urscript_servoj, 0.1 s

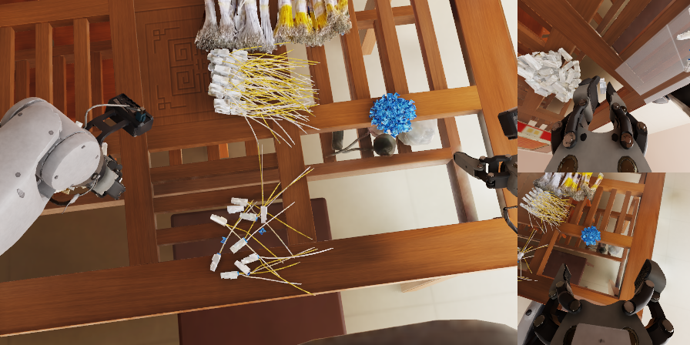R joints -87 -73 113 -117 -57 -25 65, 454 -346 157, 78 22 -58, 26 -96 -1, 121. L joints 9 -46 -1 -80 12 -10 -69, 475 248 80, 7 -8 -99, -71 -70 1, 10. Camera 193 41 979, 29 -3 -96, -12 -99 0
servoj([-1.5242, -1.2746, 1.9790, -2.0476, -0.9889, -0.4369, 1.1393]) # right
rq_move(0) # right
servoj([0.1538, -0.7988, -0.0092, -1.3903, 0.2040, -0.1696, -1.1962]) # left
rq_move(234) # left

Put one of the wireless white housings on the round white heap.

servoj([0.1498, -0.7898, -0.0198, -1.2883, 0.2043, -0.2454, -1.1573]) # left
rq_move(255) # left
